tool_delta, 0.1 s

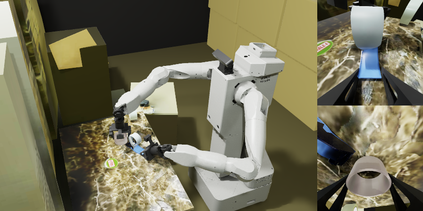R -240 1277 1510, -1 100 5, -99 0 -11, 89. L -87 1290 1393, -67 51 55, 63 -1 77, 54. Base. Camera 1307, 0 56 83, 100 0 0

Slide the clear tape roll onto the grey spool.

R504497473500502500501 L500500500500500500494 B500500500
